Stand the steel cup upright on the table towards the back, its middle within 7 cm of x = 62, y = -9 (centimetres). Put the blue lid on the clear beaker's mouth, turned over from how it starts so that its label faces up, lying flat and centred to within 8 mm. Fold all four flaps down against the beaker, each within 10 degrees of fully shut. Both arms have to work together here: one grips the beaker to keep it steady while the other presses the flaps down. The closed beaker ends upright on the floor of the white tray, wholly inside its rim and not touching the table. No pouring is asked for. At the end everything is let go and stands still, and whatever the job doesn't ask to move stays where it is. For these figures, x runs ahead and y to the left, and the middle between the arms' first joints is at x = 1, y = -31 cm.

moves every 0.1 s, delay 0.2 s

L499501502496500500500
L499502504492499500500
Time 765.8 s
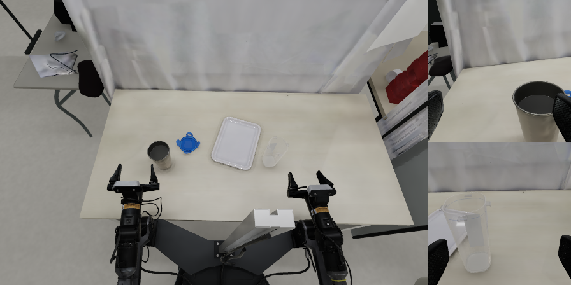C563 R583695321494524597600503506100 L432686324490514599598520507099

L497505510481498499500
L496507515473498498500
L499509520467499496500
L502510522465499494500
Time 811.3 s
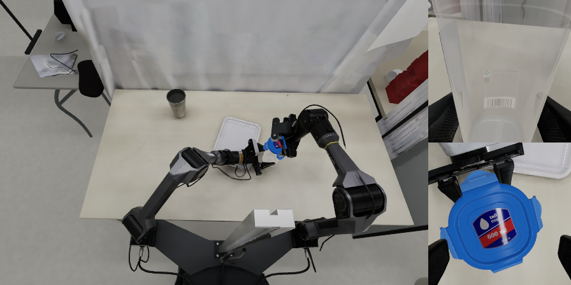C563 R568697353491598515511486598099 L566729351598518511512499401065

R504499498500492496500
R502499498499497498500
R501499498
R501499498
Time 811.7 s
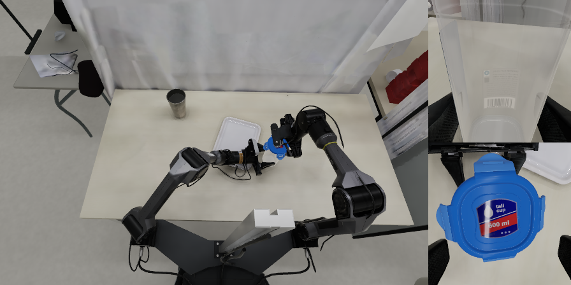C563 R570697353496599516490484598099 L566729351598518511512499401065

R501499498
R500499498
hold
hold
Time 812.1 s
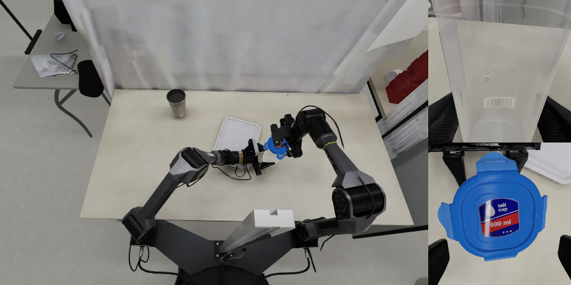C563 R570697353497599515489485598099 L566729351598518511512499401065

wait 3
R501502500
R501504500
R501510500497500500500
R502517500495500499500
R501521500493500498500
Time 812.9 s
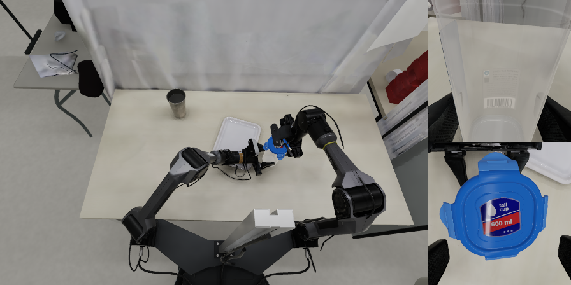C563 R570697352497599515489485598099 L566729351598518511512499401065

R501521500492500498500
R501517500494500499500
R501512501496501500500
R501506500
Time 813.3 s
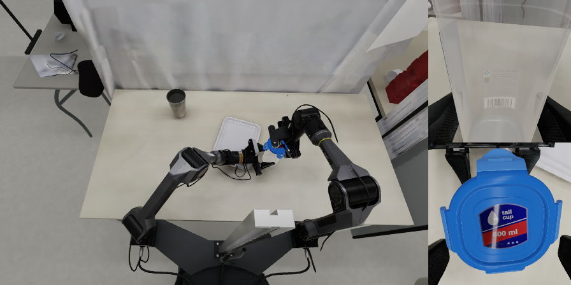C563 R570703353499600508488492599099 L566729351598518511512499401065

R500503500
R500501500500500500480
R500501500500500500480
R501501501500500500489
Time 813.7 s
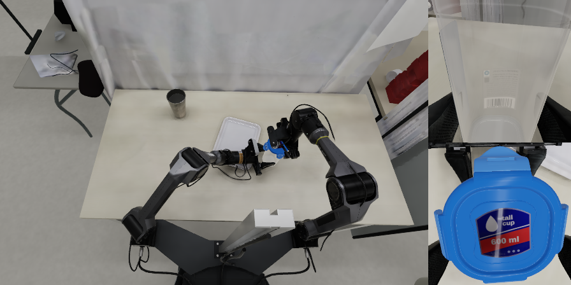C563 R570705353499600505488495599094 L566729351598518511512499401065

R501501501500501500493
R501501500500500500493
R500501500500500500493
hold
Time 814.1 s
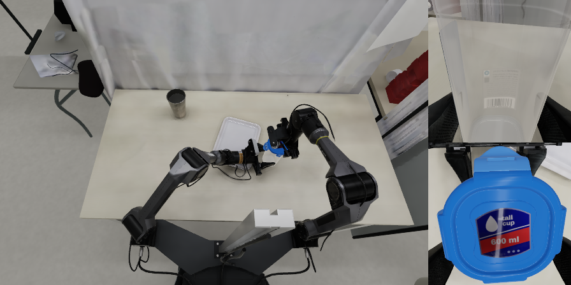C563 R570705353499600505488495599086 L566729351598518511512499401065

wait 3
R500500500500500500514
R500500500500500500514
R500500500500500500509
hold
hold
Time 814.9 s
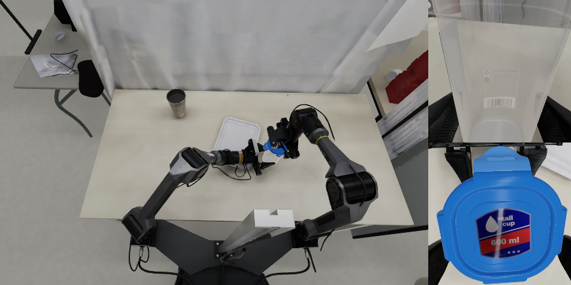C563 R570706353499600505488495599099 L566729351598518511512499401065

hold
R501496499501500501500
R501491499503500501500
R501481498507500502500
R501472497510500502500
R500474495509507503500
R499480495507513504500
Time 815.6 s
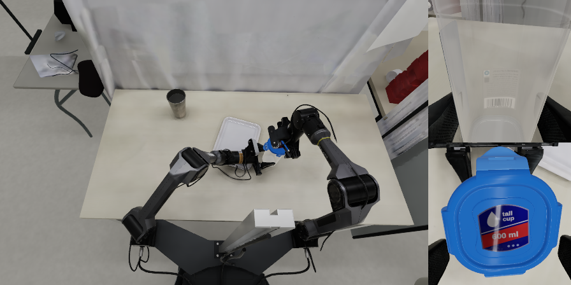C563 R571702352499600508488491599099 L566729351598518511512499401065

R497490493503530507500
R495496493500543509500
R493499492499554511500
R491499492499559512500
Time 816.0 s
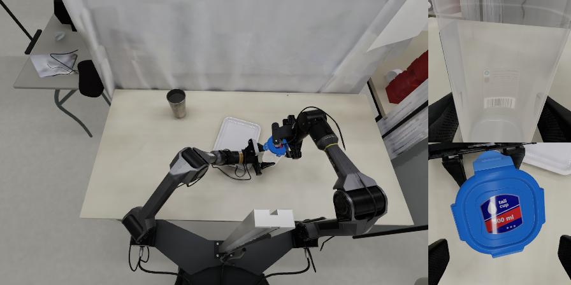C563 R571697351497599515508485599099 L566729351598518511512499401065

R491498491499561512500
R492498492499561512500
R493498492499560512500
R493498493499558512500
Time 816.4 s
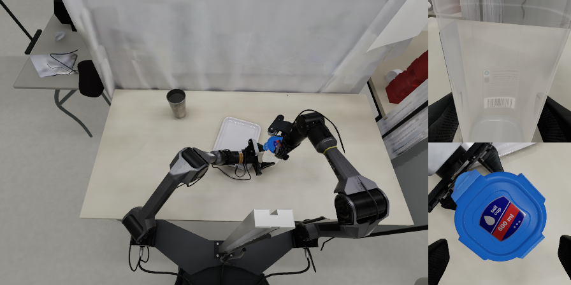C563 R568697348497599514567492574099 L566729351598518511512499401065

R494498494500545509500
R495498496501533507500
R497498498501518504500
R498498500501509502500
